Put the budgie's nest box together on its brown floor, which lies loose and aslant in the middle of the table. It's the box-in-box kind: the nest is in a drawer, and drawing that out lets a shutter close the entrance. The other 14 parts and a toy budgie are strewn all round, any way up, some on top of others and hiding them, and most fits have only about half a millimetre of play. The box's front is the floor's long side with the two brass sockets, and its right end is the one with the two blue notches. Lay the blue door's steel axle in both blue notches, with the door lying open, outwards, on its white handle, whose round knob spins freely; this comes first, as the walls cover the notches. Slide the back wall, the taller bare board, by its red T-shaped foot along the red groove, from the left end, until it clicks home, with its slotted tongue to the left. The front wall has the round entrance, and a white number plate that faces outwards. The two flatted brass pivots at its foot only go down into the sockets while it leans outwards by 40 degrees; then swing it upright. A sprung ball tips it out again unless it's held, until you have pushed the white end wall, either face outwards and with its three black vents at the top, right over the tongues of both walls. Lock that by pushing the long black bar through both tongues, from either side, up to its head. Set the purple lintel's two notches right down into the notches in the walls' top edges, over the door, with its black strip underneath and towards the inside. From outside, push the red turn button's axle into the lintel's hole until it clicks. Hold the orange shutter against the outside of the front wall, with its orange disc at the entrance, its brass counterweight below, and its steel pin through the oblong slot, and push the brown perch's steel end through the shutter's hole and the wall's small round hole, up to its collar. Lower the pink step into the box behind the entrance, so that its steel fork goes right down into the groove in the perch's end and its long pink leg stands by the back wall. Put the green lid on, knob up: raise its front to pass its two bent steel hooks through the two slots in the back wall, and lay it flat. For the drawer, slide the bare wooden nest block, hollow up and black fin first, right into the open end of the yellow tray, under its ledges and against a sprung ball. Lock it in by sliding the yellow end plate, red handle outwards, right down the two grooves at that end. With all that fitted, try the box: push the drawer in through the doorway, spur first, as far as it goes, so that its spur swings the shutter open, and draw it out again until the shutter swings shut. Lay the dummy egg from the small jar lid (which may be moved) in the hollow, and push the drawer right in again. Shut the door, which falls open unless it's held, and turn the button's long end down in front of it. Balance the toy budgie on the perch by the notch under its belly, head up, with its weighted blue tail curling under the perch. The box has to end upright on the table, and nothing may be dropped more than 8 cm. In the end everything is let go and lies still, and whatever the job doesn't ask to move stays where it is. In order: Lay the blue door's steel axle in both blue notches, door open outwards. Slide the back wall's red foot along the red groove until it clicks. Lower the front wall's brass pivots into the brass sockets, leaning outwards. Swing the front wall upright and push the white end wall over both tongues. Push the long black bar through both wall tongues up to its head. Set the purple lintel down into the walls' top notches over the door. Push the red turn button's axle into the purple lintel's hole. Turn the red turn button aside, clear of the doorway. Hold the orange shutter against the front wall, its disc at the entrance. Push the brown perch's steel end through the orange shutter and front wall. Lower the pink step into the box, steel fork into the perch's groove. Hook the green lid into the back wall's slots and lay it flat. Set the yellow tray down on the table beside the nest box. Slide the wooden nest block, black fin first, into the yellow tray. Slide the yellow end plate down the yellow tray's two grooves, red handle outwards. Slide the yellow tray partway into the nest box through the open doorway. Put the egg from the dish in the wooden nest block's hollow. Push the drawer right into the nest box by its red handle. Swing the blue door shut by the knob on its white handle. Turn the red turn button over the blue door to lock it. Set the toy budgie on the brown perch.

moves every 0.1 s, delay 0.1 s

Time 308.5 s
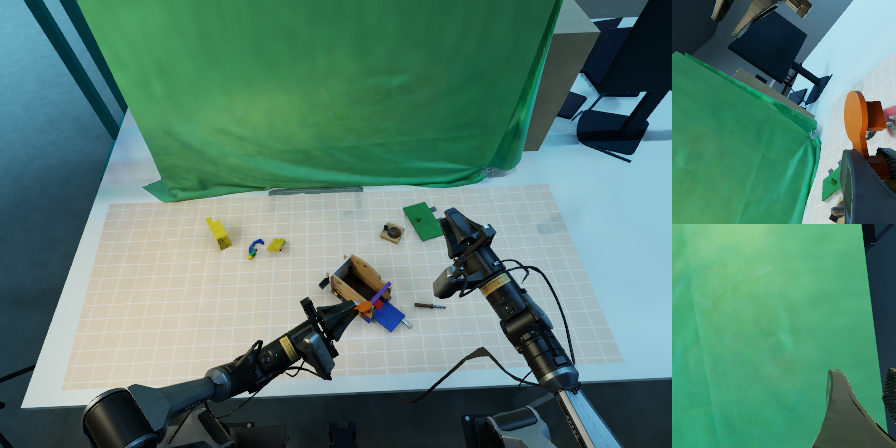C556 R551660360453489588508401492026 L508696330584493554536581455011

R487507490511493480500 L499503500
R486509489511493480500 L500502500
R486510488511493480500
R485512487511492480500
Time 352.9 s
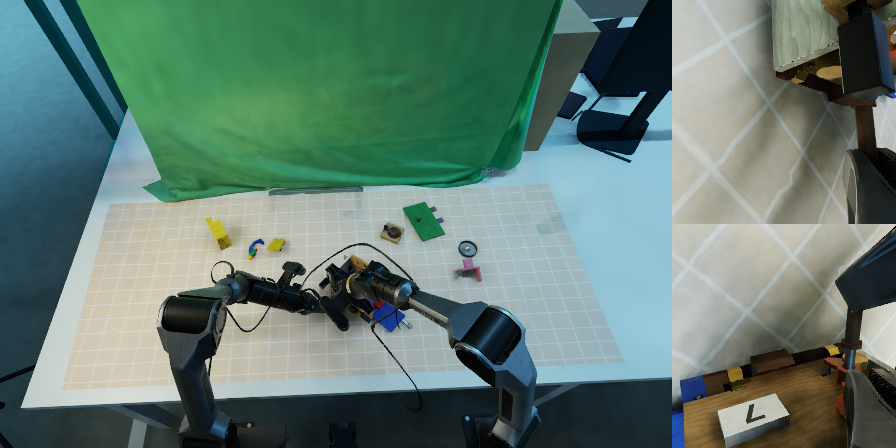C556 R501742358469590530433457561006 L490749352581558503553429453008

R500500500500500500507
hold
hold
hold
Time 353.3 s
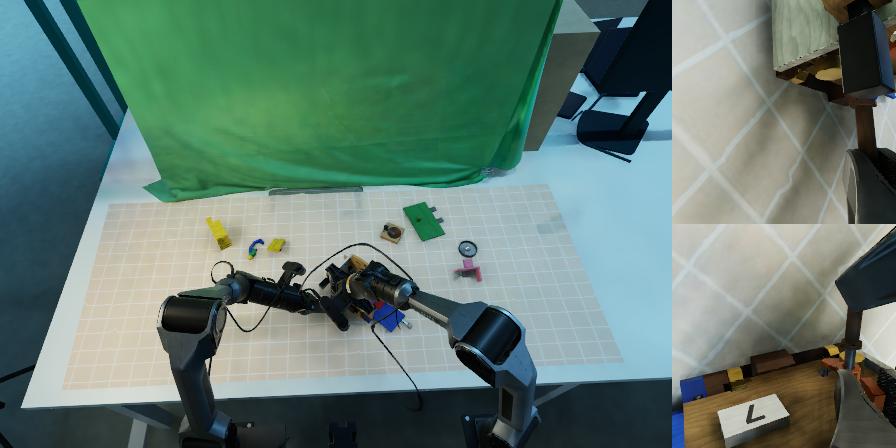C556 R501742358469590530433457561016 L490748352581558503553429453008

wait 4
R502492496 L501500500499499500492
R503483492 L502499501
R507475490 L504499503
R509472488 L505499505
R515472491497505501500 L506500506
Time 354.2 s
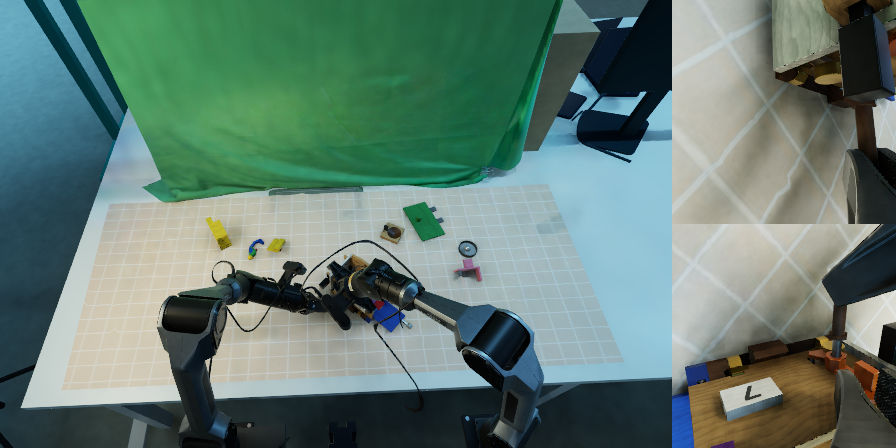C556 R502736357468590531434456560016 L491748352581558503553429454008

R519472495496510502500 L506500506
R524472499496517505500 L506500506
R528472502495521506500 L506500507
R530473503495524507500 L504500505
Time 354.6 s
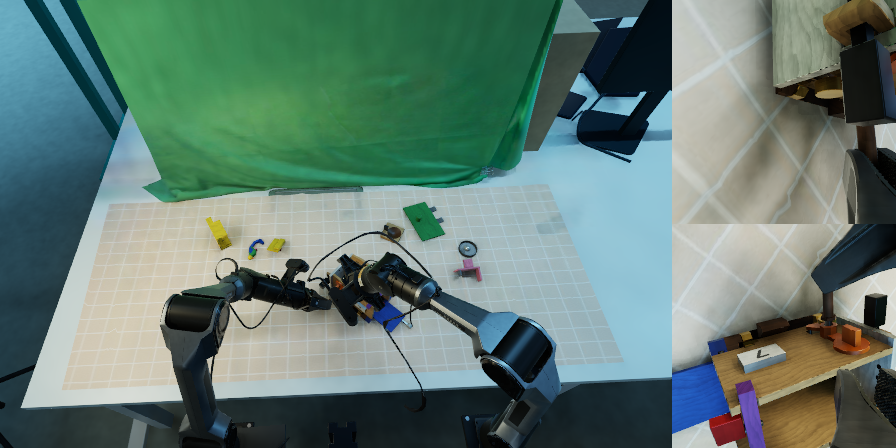C556 R507728356469590531439456566016 L492748354581558504553429454008

R532477502494524507500 L502500503
R532480501494524508500
R532482500495524508500
R531483499495525508500
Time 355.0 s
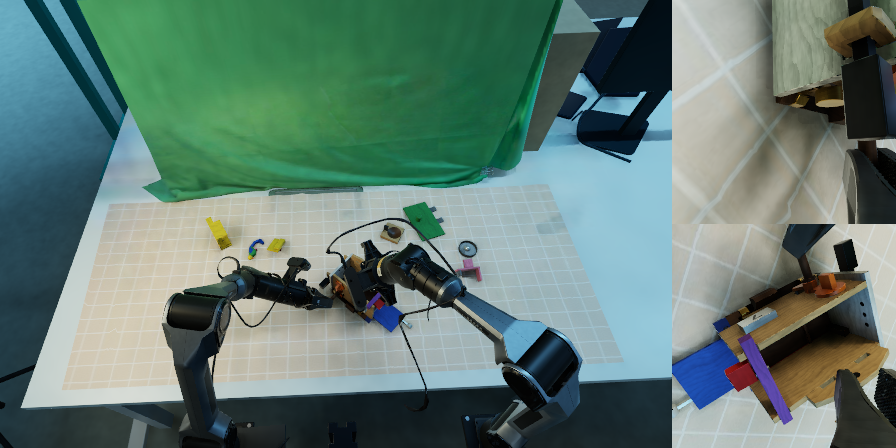C556 R516718358469588536462455581016 L493748355581558503553429454008

R530484499494525508500
R531485498495524508500
R531486498495524508500
R531487497495524509500
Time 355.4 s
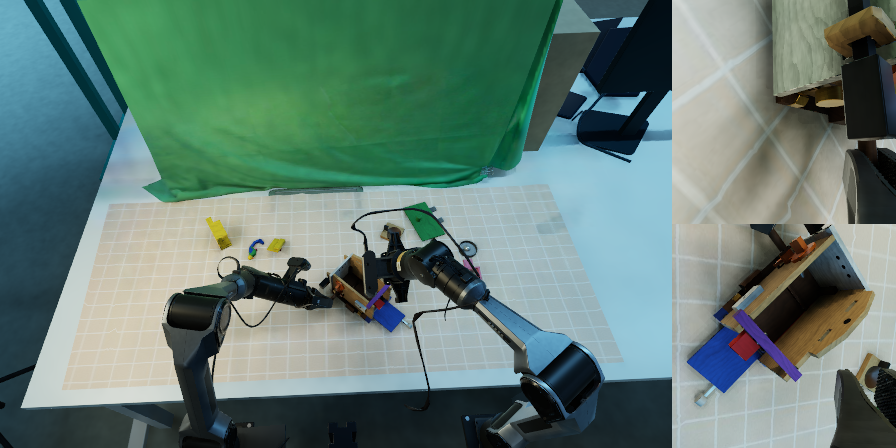C556 R526711358472587540493456590016 L493748355581558503553429454008

R530487496495524509500
R529488495495524509500
R528488494495524509500
R528489493496524510500
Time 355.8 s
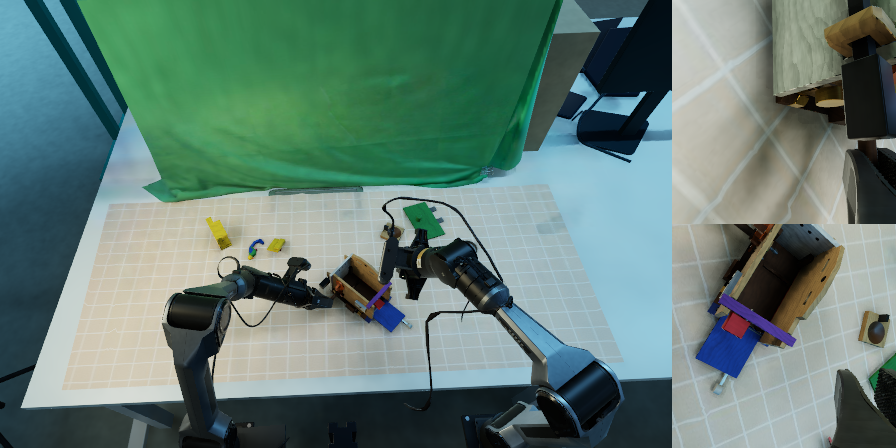C556 R535707358474586543517460590016 L493748355581558503553429454008

R528490493496524510500
R528491492496524510500
R527491492496524510500
R526492491496524510500
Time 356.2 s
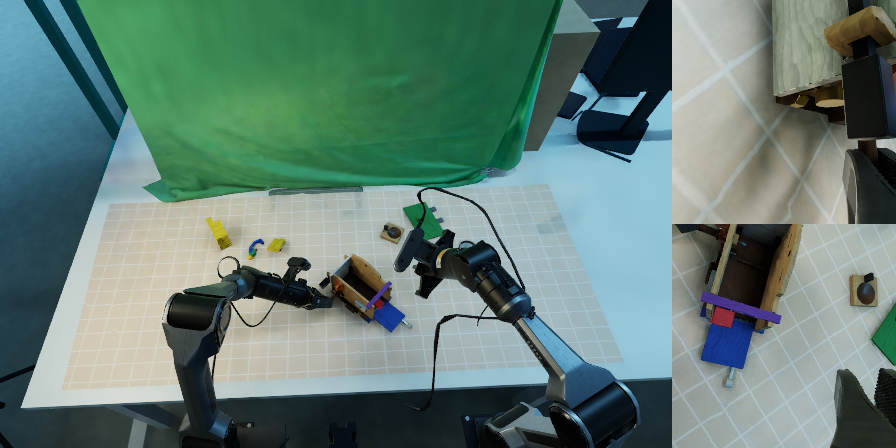C556 R545702357477585548547467582016 L493748355581558503553429454008

R526492490496524511500
R526493490497524511500
R525493489497524511500
R524494488497523511500
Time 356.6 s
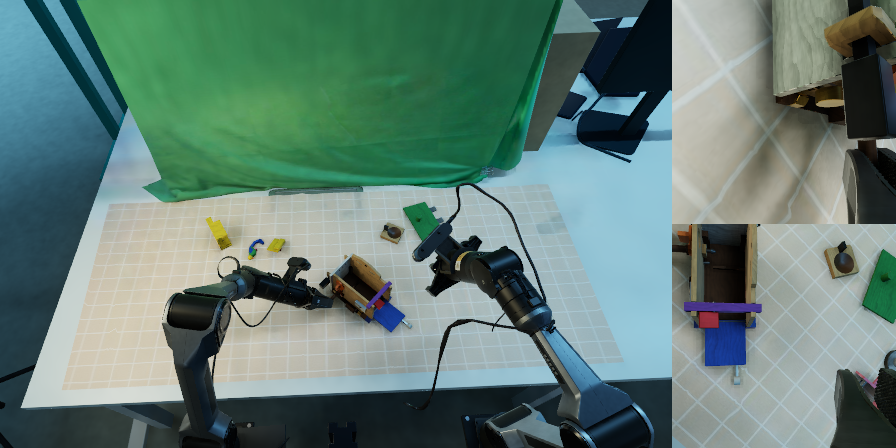C556 R552698355480584551567474569016 L493748355581558503553429454008

R524494488497523511500
R522496488497522510500
R519497489498520510500
R515498491498516508500
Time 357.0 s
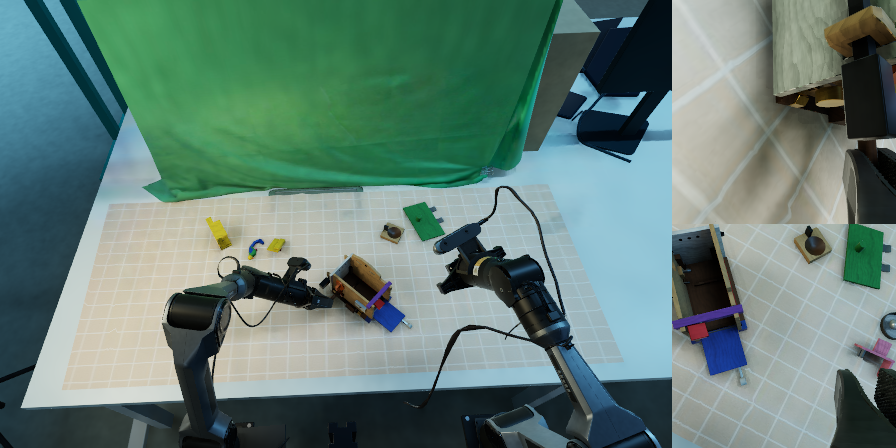C556 R560695352483583554585484550016 L493748355581558503553429454008

R513499492498514506500
R510500493498511505500
R510501493498510505500
R509501494499509504500
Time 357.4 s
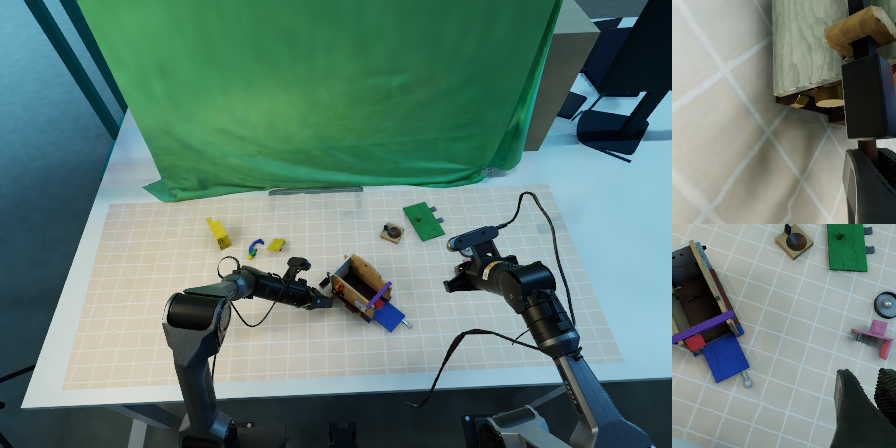C556 R565694350486582555593493535016 L493748355581558503553429454008

R509501494499509504500
R508500494499509504500
R507501495499508503500
R504502497499505502500
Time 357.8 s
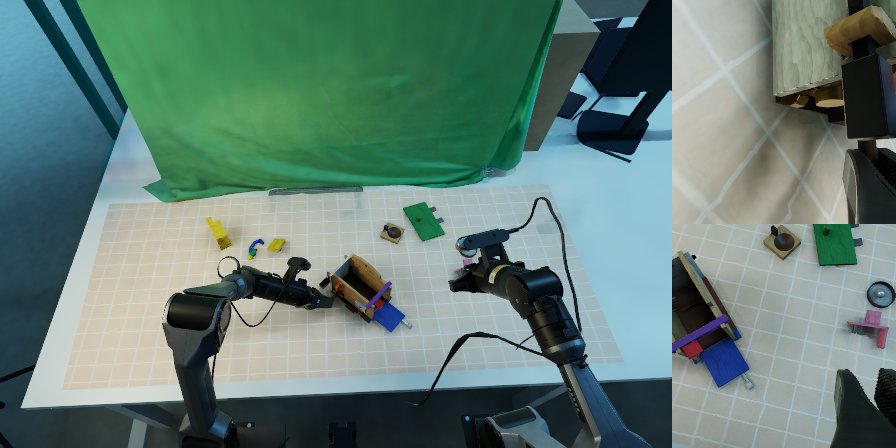C556 R567694349487581557596496528016 L493748355581558503553429454008

R503502498498503501500
R503502499
R502502499
hold
